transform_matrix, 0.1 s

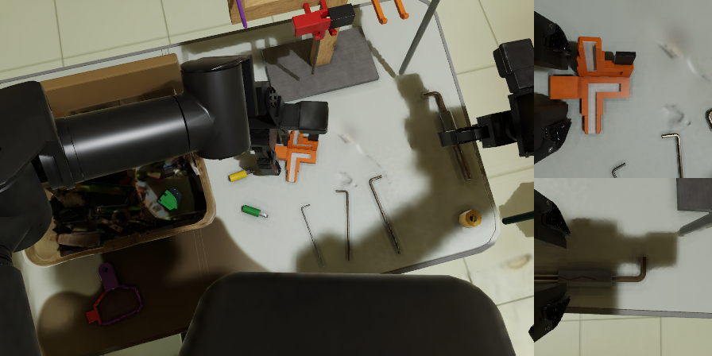R 332 -405 23, 27 7 -96, 2 -100 -7, 41. L 390 -52 -14, -9 -24 -97, -94 33 0, 40. Camera 156 24 780, 23 -5 -97, -23 -97 0
right matrix: 0.963 0.023 0.269 0.332 0.004 -0.998 0.069 -0.405 0.270 -0.065 -0.961 0.023; gripper: 0.041
left matrix: -0.318 -0.944 -0.088 0.390 -0.913 0.330 -0.240 -0.052 0.256 0.004 -0.967 -0.014; gripper: 0.040

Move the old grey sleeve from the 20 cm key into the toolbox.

right matrix: 0.963 0.015 0.269 0.335 0.002 -0.999 0.051 -0.410 0.269 -0.048 -0.962 0.022
left matrix: -0.317 -0.944 -0.088 0.390 -0.914 0.329 -0.239 -0.052 0.255 0.004 -0.967 -0.014; gripper: 0.041
